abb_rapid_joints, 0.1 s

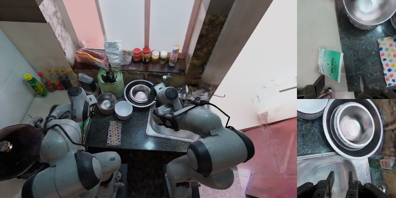R joints 21 -19 -6 -160 -12 168 -50, 467 -100 226, 45 12 -88, 87 -28 41, 30. L joints 11 -33 12 -163 17 137 20, 343 390 213, 10 13 -99, -19 -97 -15, 69. Camera -168 -5 1225, 54 -2 -84, 0 -100 3
T_ROB_R: MoveAbsJ [20.7,-18.8,-5.9,-159.5,-11.8,168.1,-49.9], vmax, fine, tool0;
T_ROB_R: g_MoveTo 30.0;
T_ROB_L: MoveAbsJ [10.7,-32.5,11.7,-162.9,17.2,137.1,19.8], vmax, fine, tool0;
T_ROB_L: g_MoveTo 69.0;

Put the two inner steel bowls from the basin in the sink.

T_ROB_R: MoveAbsJ [23.2,-10.5,-6.3,-154.5,-13.4,170.6,-56.3], vmax, fine, tool0;
T_ROB_R: g_MoveTo 29.8;
T_ROB_L: MoveAbsJ [11.8,-24.7,12.1,-160.2,20.2,139.3,21.2], vmax, fine, tool0;
T_ROB_L: g_MoveTo 68.9;
